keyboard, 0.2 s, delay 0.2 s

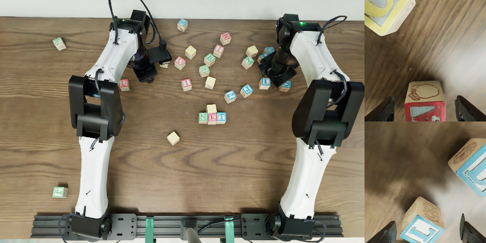R 321 744 409, 5 100 0, 53 -3 -84, 53. L -110 760 438, 10 99 5, 45 0 -90, 53. Camera 787, 2 95 32, 100 -2 0

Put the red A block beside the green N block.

R> k1 q23 l1
